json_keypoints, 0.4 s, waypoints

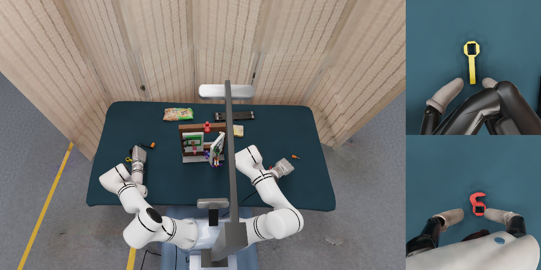R 356 -376 52, 14 15 -98, 61 -79 -3, 30, tips 14 94 120, 4 123 151, -8 78 94, -25 82 77, -43 76 77. L 439 432 40, 10 33 -94, 97 -25 2, 25, tips 19 95 117, 44 116 141, 34 75 79, 51 74 70, 61 80 51. Camera -129 49 1255, 51 -2 -86, -2 -100 0
{"right": {"points": [339.1, -393.9, 169.2, 341.0, -356.1, 52.6, 371.6, -395.6, 51.0], "thumb": [13.8, 94.2, 120.1], "index": [4.5, 123.2, 150.8], "middle": [-8.0, 77.6, 94.0], "ring": [-24.7, 81.6, 77.4], "little": [-43.2, 75.6, 77.3]}, "left": {"points": [426.7, 393.0, 152.4, 460.6, 426.7, 40.0, 417.2, 437.7, 39.2], "thumb": [19.1, 94.7, 117.1], "index": [44.2, 116.4, 141.0], "middle": [34.2, 75.4, 78.6], "ring": [50.9, 74.3, 69.8], "little": [60.9, 80.4, 51.1]}}

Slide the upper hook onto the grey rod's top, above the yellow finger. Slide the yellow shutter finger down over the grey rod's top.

{"right": {"points": [339.6, -394.6, 168.2, 337.7, -359.3, 50.1, 373.0, -403.6, 49.8], "thumb": [13.8, 94.3, 119.9], "index": [4.5, 122.7, 150.7], "little": [-43.2, 75.6, 77.1]}, "left": {"points": [430.4, 402.2, 149.9, 462.7, 443.0, 39.6, 421.0, 453.0, 39.4], "thumb": [19.1, 94.7, 117.2], "index": [44.2, 116.5, 141.0]}}
